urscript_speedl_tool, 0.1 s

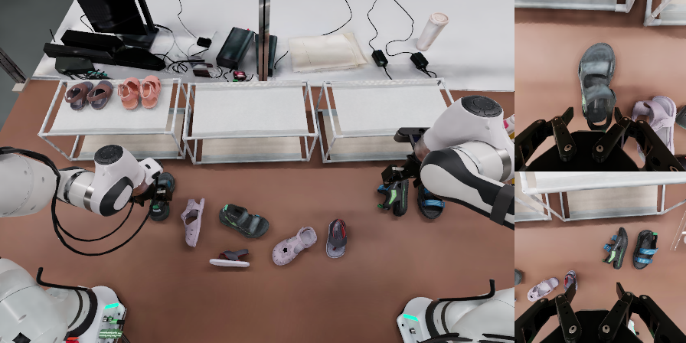R 430 771 347, 0 100 0, 100 0 0, 85. L -376 958 359, 1 100 0, 100 -1 3, 84. Camera 1012, 0 89 46, 100 0 0

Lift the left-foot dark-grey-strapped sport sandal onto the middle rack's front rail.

speedl(in_tool([0.000, 0.000, 0.000, 0.00, 0.00, 0.00]), a=5) # right
rq_move(1) # right
speedl(in_tool([0.000, 0.000, 0.000, 0.00, 0.00, 0.00]), a=5) # left
rq_move(4) # left
